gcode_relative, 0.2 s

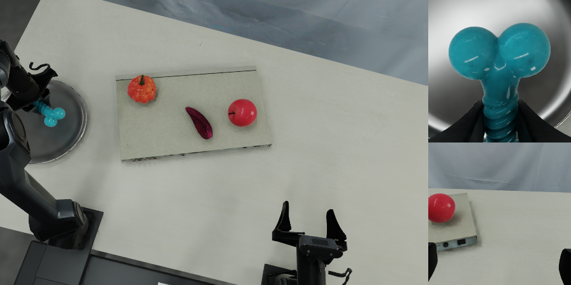R 178 -251 196, 96 14 -24, 13 -99 -5, 100. L 264 470 81, -4 -8 -100, 93 -37 -1, 25. Camera -1 6 953, 34 -1 -94, 28 -96 11

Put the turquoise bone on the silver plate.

T2 G91 G1 X-4.2 Y13.9 Z-27.8 A-0.5 B1.0 C7.2 S0.0
